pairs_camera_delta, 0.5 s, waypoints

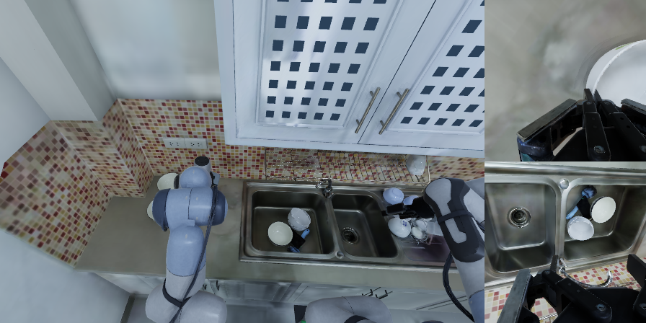R 590 215 855, -32 43 85, -95 -19 -26, 88. L -233 185 1308, -13 55 83, -60 -70 38, 5. Camera 1345, 0 -67 -74

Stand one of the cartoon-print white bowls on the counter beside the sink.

R: position x=+0 y=+0 z=+0 | L: position x=+1 y=-1 z=+2 rotation rx=+0.4 ry=+0.8 rz=-0.2 grip=+35
